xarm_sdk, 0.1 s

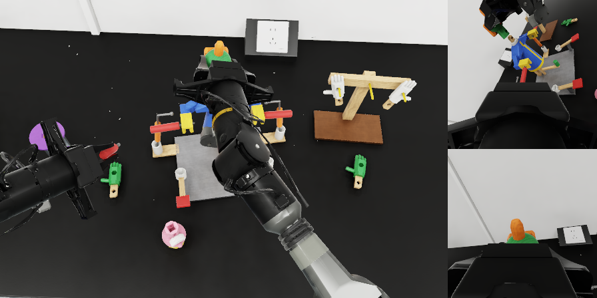R 586 -13 314, 97 17 -18, 11 -96 -27, 49. L 447 176 259, 64 -64 -43, -72 -30 -62, 13. Camera 135 -4 824, 49 -2 -87, -3 -100 1
right.set_servo_cartesian([586.3, -12.8, 313.5, -124.0, -70.7, -47.6])
right.set_gripper_position(489)
left.set_servo_cartesian([447.0, 176.0, 259.3, -124.9, -40.9, -110.4])
left.set_gripper_position(132)

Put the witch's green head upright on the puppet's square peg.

right.set_servo_cartesian([586.6, -16.7, 321.7, -124.5, -77.6, -47.8])
right.set_gripper_position(66)
left.set_servo_cartesian([447.0, 176.0, 259.3, -124.8, -40.8, -110.5])
left.set_gripper_position(0)
